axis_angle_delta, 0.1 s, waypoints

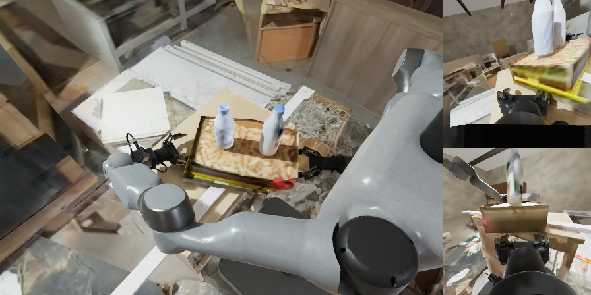R 247 -103 -2, 83 50 -25, 52 -85 0, 89. L 569 80 17, -15 -93 -34, -94 25 -25, 89. Camera 128 412 802, 36 -42 -83, -75 -66 0

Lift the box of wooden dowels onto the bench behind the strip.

right position: 0.0 0.0 0.5; rotation: 0.16 0.16 -0.97 0.5
left rotation: -0.44 0.56 0.70 0.8
